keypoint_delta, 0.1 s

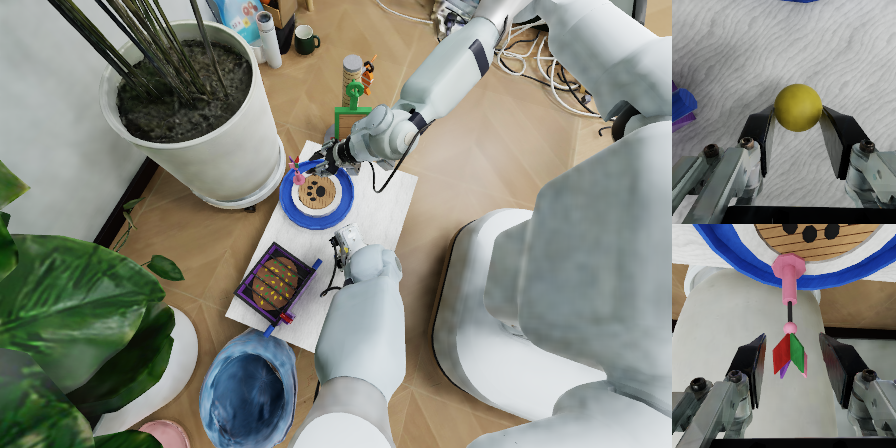R -75 708 382, -66 73 16, -23 0 -97, 40. L 27 789 152, -14 94 31, 91 0 42, 31. Camera 1068, 0 96 29, 100 0 0

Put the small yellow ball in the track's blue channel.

R500500500501500504499499496 L499495502473499487529499513
